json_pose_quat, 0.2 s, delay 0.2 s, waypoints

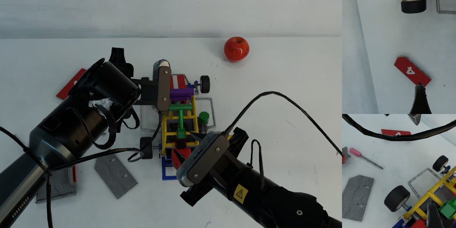R 314 -10 230, 70 56 -44, 70 -66 28, 37. L 433 123 237, 60 13 -79, -80 7 -60, 47. Camera 97 23 684, 53 0 -85, -1 -100 0
{"right": {"position": [0.314, -0.010, 0.230], "rotation": [0.093, -0.747, -0.403, -0.520], "gripper": 0.037}, "left": {"position": [0.433, 0.123, 0.237], "rotation": [0.273, -0.661, 0.677, -0.174], "gripper": 0.047}}

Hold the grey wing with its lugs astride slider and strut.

{"right": {"position": [0.314, 0.005, 0.236], "rotation": [0.055, -0.743, -0.409, -0.527], "gripper": 0.028}, "left": {"position": [0.429, 0.134, 0.231], "rotation": [0.250, -0.703, 0.642, -0.176], "gripper": 0.045}}
